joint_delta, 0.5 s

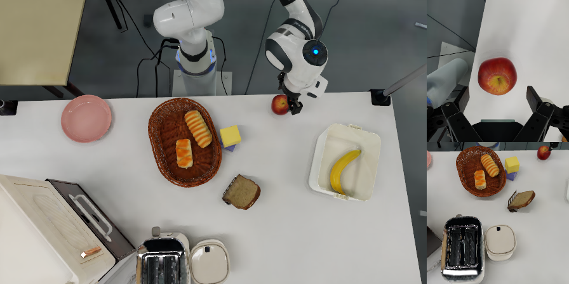R joints 21 -16 32 -141 10 128 -63, 263 364 100, 1 0 -100, 94 34 1, 89. Camera 658 117 1150, -21 -1 -98, -4 100 0

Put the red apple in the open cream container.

R490574517465466599523500
